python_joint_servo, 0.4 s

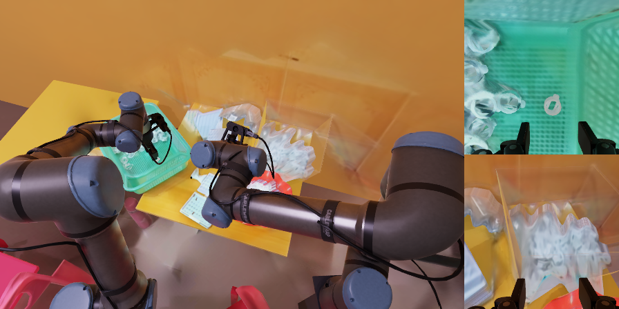R joints -26 -98 -108 -82 48 104, 478 -121 200, 51 -52 -69, -60 -79 15, 55. L joints -87 -111 -106 -53 91 57, 570 282 61, 0 0 -100, -82 -58 0, 50. Camera -92 -25 1046, 55 -2 -84, -4 -100 0
right.servo_j([-0.449, -1.717, -1.881, -1.427, 0.837, 1.816])
right.gripper.move(0.055)
left.servo_j([-1.525, -1.944, -1.852, -0.921, 1.597, 0.999])
left.gripper.move(0.050)

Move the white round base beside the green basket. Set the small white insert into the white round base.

right.servo_j([-0.290, -1.876, -1.858, -1.452, 0.725, 2.124])
right.gripper.move(0.054)
